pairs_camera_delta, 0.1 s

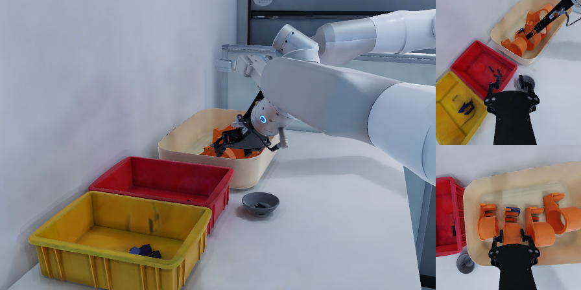R 49 -16 1119, -47 78 42, 39 -24 89, 49. L 32 8 874, -34 36 87, 93 -2 37, 51. Camera 453, 0 -94 -35

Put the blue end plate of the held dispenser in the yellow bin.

R: position x=+0 y=+0 z=+0 rotation rx=+0.1 ry=+0.0 rz=+0.0 grip=-43 | L: position x=+0 y=+0 z=+0 rotation rx=+0.0 ry=+0.0 rz=-0.1 grip=+2
